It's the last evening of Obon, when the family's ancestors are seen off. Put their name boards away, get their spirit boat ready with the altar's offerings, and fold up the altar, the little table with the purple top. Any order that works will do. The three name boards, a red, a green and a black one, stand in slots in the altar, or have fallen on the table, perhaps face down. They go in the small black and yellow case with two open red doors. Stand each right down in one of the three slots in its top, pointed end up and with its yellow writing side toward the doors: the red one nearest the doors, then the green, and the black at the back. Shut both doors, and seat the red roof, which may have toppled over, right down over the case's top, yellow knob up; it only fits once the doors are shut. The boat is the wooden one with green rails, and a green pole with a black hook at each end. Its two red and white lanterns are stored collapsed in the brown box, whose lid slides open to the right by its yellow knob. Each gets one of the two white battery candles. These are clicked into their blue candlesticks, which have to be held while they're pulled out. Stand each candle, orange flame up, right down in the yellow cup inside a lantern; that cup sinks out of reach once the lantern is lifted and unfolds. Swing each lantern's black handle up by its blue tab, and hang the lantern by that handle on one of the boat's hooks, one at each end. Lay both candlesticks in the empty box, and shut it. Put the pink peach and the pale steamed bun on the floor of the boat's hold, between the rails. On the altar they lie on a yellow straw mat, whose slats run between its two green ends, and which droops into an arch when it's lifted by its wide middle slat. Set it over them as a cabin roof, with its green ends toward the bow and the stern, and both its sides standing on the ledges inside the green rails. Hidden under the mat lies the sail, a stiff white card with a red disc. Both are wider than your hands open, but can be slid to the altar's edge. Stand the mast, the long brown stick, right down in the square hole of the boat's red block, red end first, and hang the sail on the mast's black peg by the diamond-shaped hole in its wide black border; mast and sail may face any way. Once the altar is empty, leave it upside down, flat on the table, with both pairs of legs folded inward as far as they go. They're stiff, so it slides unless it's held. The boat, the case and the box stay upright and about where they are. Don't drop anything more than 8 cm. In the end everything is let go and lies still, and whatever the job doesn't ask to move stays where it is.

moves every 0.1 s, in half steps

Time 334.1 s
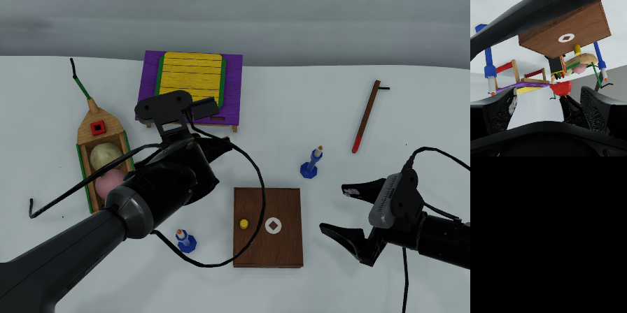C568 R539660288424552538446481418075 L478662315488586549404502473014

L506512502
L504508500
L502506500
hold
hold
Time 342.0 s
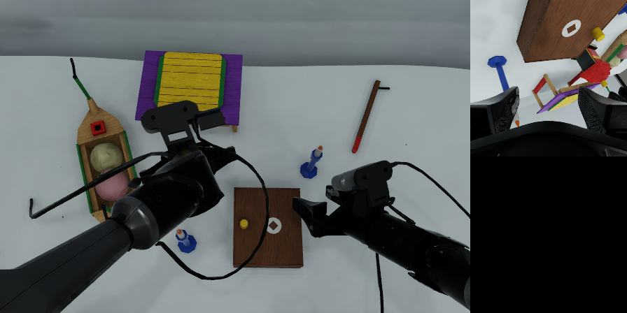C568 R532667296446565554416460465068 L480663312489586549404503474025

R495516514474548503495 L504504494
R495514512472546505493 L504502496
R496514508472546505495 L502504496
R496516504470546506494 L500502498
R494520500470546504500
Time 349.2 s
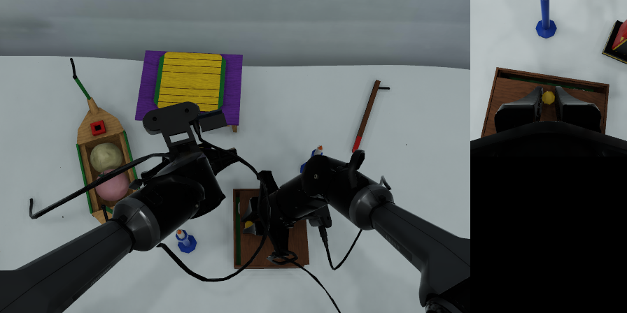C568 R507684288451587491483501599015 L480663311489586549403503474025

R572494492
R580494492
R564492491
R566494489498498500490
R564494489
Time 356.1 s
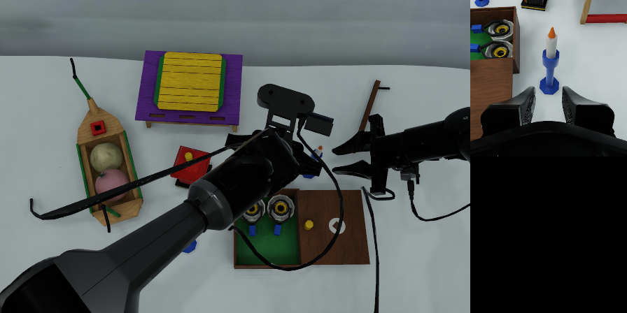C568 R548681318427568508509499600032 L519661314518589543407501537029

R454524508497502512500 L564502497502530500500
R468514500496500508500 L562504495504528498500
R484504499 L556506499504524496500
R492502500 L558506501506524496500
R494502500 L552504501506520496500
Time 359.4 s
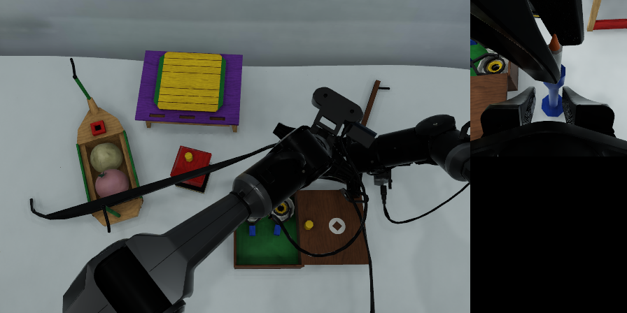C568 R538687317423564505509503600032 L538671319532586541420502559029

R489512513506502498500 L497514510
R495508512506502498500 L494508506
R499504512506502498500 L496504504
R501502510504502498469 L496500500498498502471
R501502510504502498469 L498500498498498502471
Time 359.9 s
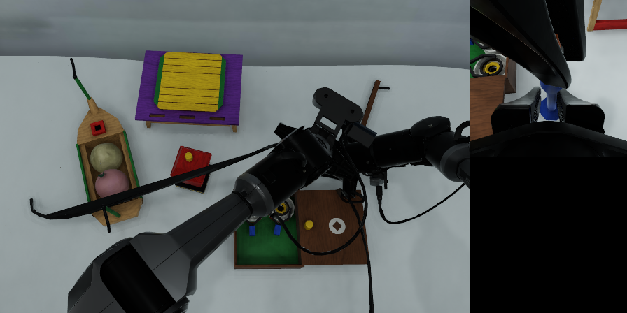C568 R537688318423564506509502600015 L539672320532585541420502559013

R500502508504502498482 L496502498498498502485
R500502508504502498490 L494504498498500502490
R500502508502502498490 L494502498498500502490
R500502506502502498490 L496502498498500502490
R500500506 L496502498
R500502506 L496502498
R502502504 L496502498
R502500504 L496502498
L498502498
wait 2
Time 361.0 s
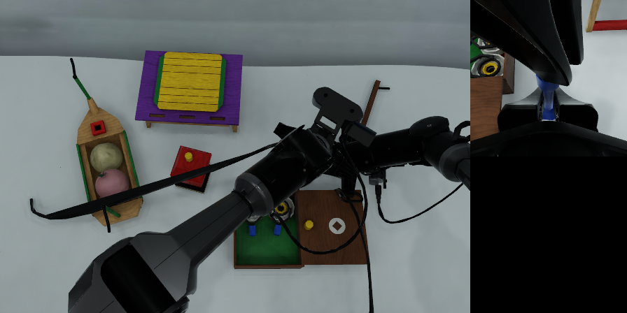C568 R537688318424564507510501600011 L539672320531586541420501559011

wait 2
L500476498502500500490
L502452500502500498490
L502442498
R504500502 L504430500
R508502502 L508422500504500494490
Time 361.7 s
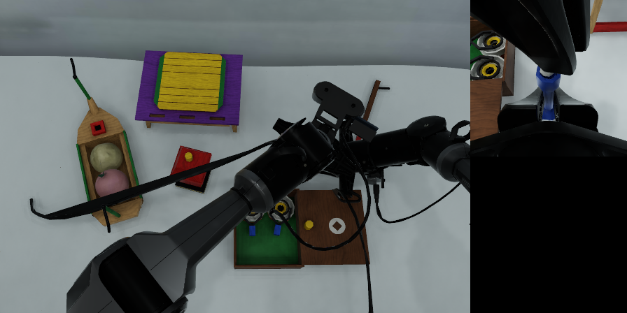C568 R536688318424564507509500600011 L538668320530587540419501559011

R506500500 L506424498504500496490
L504452500
L504476502
L504494504504502498491
L504496504
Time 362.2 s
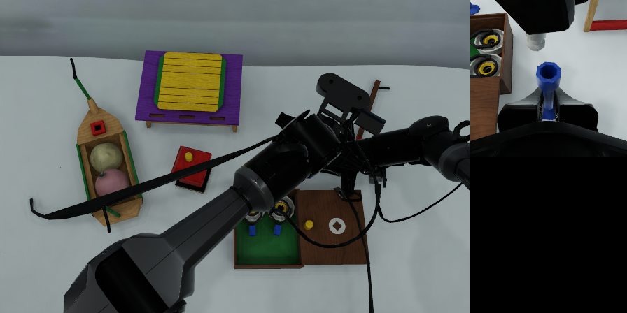C568 R537688319424565508510500599011 L538662319530587539419502559010

L504494504
L502494506
L504494504
L502494504
L502494506
L504494506
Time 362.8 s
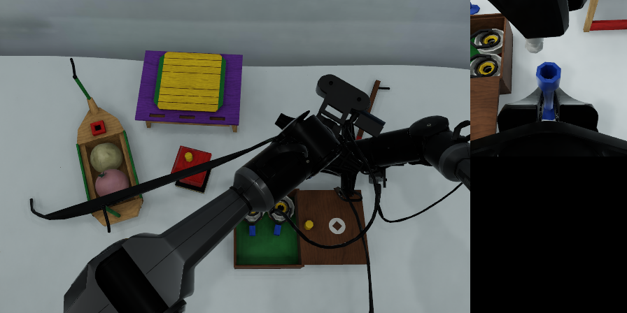C568 R537688319424565508510500599011 L538663319530587539419502559010

L504490506
L502492504
L500492504
L500496502
hold
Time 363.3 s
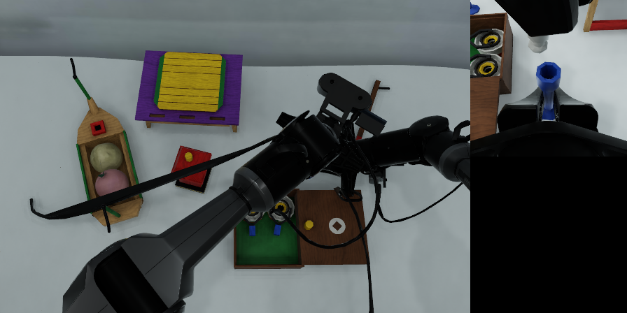C568 R537688319424565508510500599011 L539662319532586540419502559010

hold
L488494491500492502491
L475492481502486502491
L456500468504478502491
L444512463504474502491
L438526459504472500491
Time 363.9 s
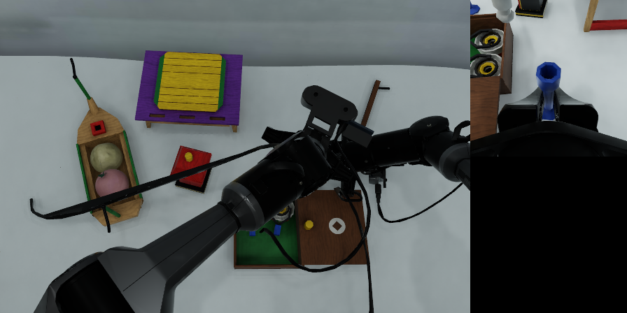C568 R537688319424565508510500599011 L531662314525586544413500550010

L436534457502474500491
L450528466502480498491
L452530466502482498491
L448534465502482496491
L448536465502484496491
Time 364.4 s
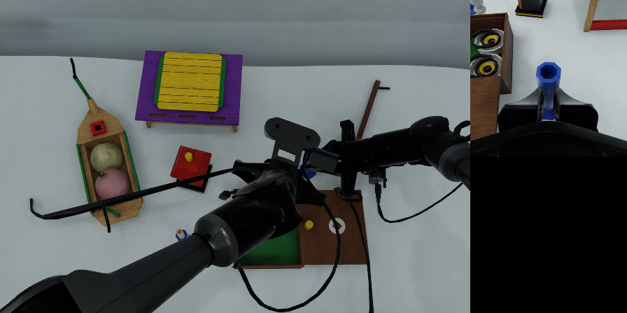C568 R537688319424565508510500599011 L519668305519585548407500537010

L450540466500484498491
L456540470500486498491
L463538474500488498491
L469534480498490498491
L481520487500494498491
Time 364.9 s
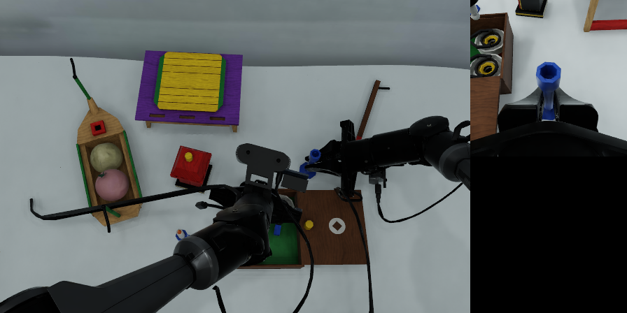C568 R537688319424565508510500599011 L511675300516585550404501529010

L488520493
L492522496500496500491
L494524498
L492528498
L492532496
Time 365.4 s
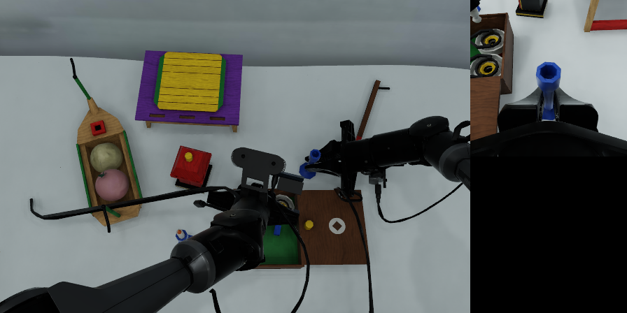C568 R537688319424564508510500599011 L510676300518584551404504527010

L490538495
L488538495496498506491
L490534495496498504491
L490528497
L490524497
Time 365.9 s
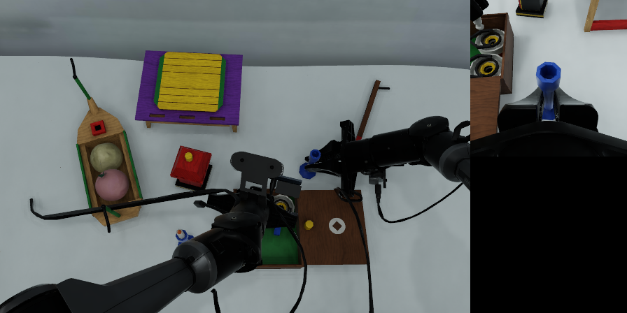C568 R537688319424564508510500599011 L510679299518585550404504527010

L490520499
L490520499498498506491
L490520499498498506491
L490520499498498506491
L490516499
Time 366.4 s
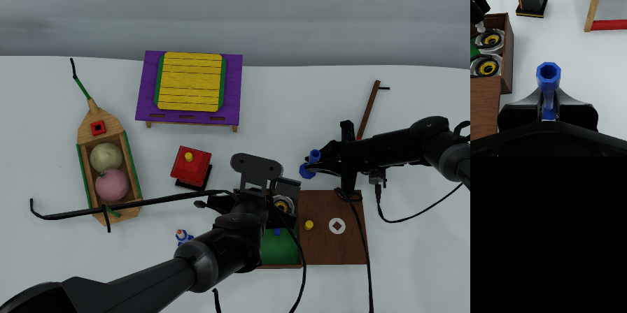C568 R537688319424564508510500599011 L510681299517585550404503527010

L492510498
L494504500
L496502500
hold
hold
hold
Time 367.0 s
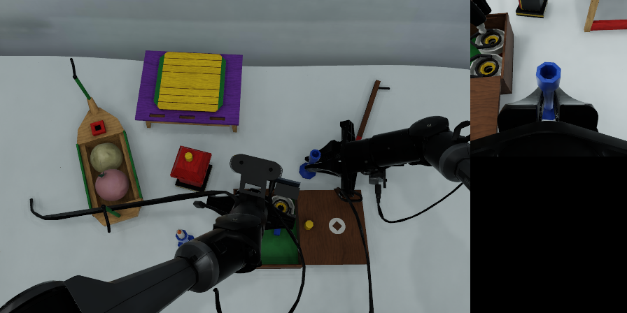C568 R537688319424564508510500599011 L509682299516585550404502527010

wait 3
L498506500
L494510498
L494510498
L496514500
L502514502
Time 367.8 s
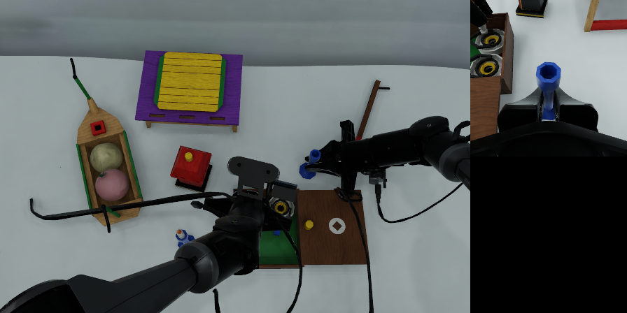C568 R537688319424564508510500599011 L507684299514585550404500526010

L504512502
L506512500
L506514500
L506512500
L506514500
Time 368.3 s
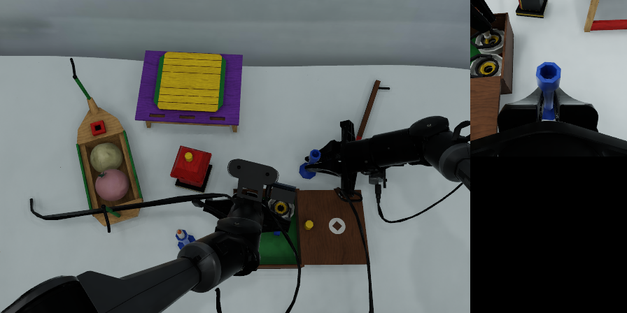C568 R537688319424564508510500599011 L507686299514585550404500526010

L506514500
L506512500
L506518500
L506524498
L504524498
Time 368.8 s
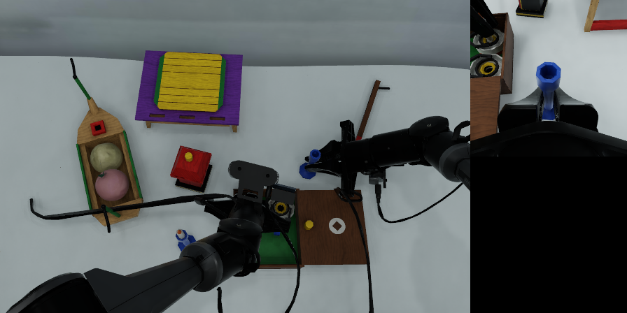C568 R537688319424564508510500599011 L508688299514585551404500527010

L504514498
L506502500
L506498500
L506498500
L506498500
L506498500
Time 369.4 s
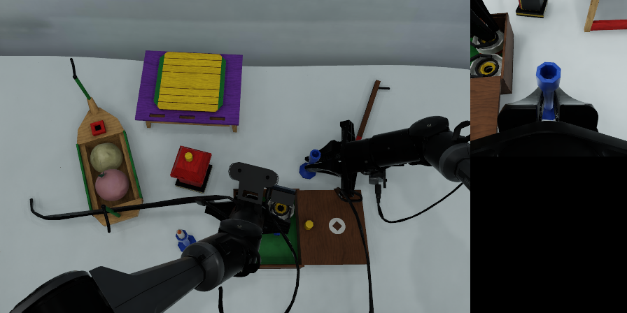C568 R537688319424564508510500599011 L508690299514585550404501527010

hold
hold
hold
L500500500502500500514
L500500500502500500511
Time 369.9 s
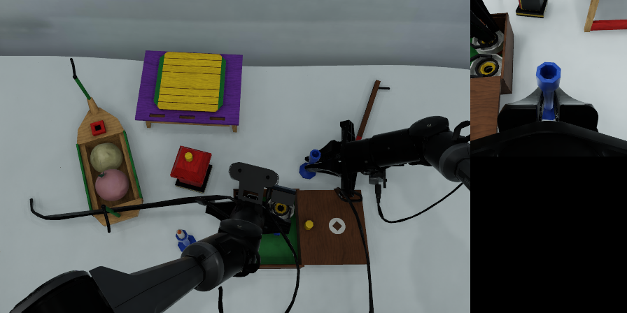C568 R537688319424564508510500599011 L508690299515585550404502527016

L500500500500500500507
hold
hold
hold
hold
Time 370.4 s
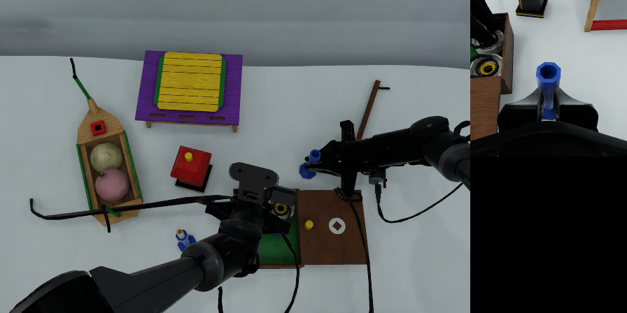C568 R537688319424564508510500599011 L508690299515585550404501527020

L498466492500500502500
L493432484
L495418484504512510500
L497420488509522516500
L497450488509532524500
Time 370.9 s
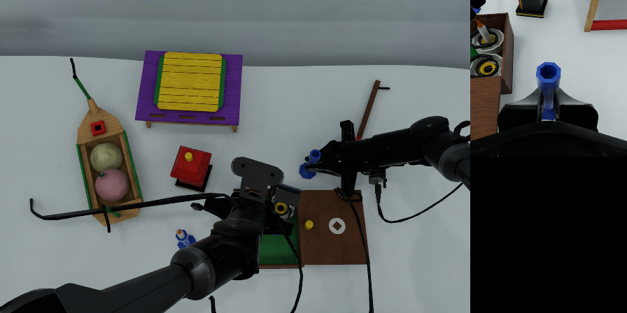C568 R537688319424564508510500599011 L508679297516585551406497534020

L495472486509536530500
L497488486508538530500
L497494484508538530500
L497496484508540530500
L497496482510540532500
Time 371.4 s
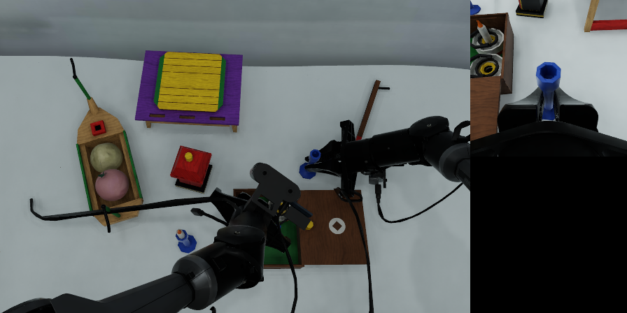C568 R537688319424564508510500599011 L508678295514585550419480555020

L497496482510540534500
L497496484510540534500
L495496484510540534500
L495498486510540534500
L495500486510542534500
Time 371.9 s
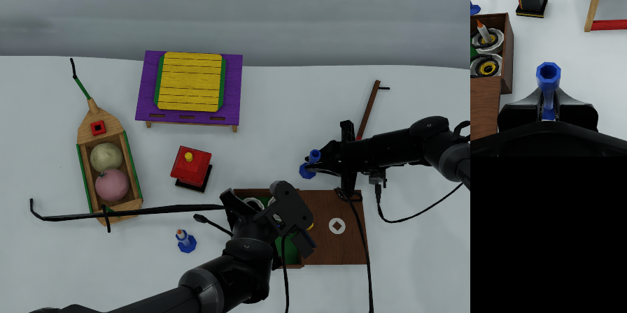C568 R537688319424564508510500599011 L508678291510585551446462575020

L495500486510542534500
L495500486510542534500
L495502486510542534500
L495502486510542536500
L493502486508542536500
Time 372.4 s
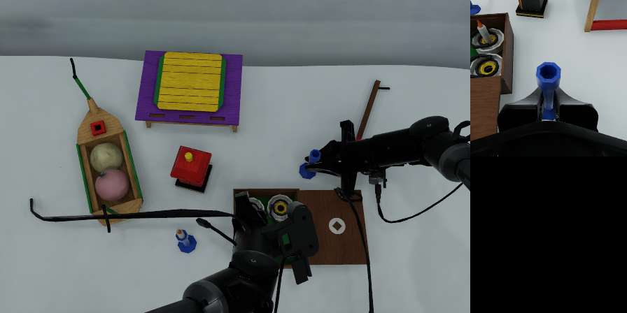C568 R537688319424564508510500599011 L509678288508585553478450584020

L493502486508540536505
L493504486508540536505
L493504488508540536500
L493506488508542536500
L491506488506542536500
